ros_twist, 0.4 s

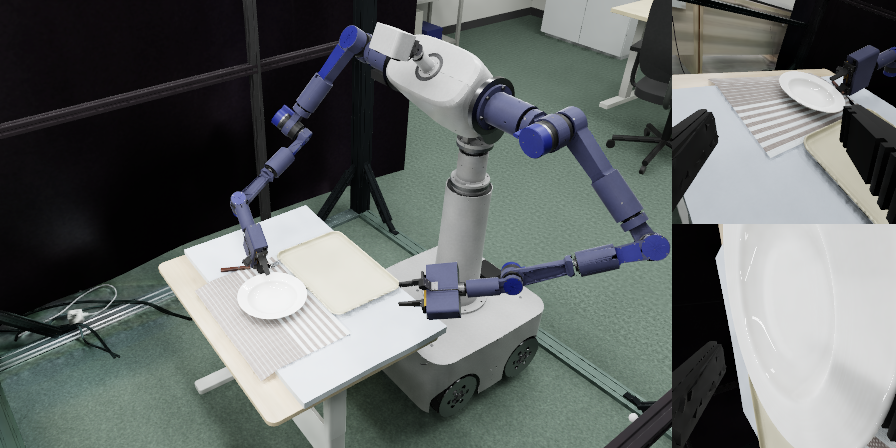R 598 -99 56, 15 85 -50, -9 -50 -86, 57. L 411 341 202, 70 -67 -24, -59 -73 33, 52. Camera 1280 1293 1302, -47 -68 -56, -83 56 0

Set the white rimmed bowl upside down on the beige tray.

right_twist: {linear: {x: 0.000, y: -0.003, z: -0.008}, angular: {x: -0.03, y: 0.00, z: 0.00}}
right_gripper: {position: 0.000}
left_twist: {linear: {x: 0.022, y: -0.039, z: -0.008}, angular: {x: -0.10, y: 0.03, z: -0.31}}
left_gripper: {position: 0.050}
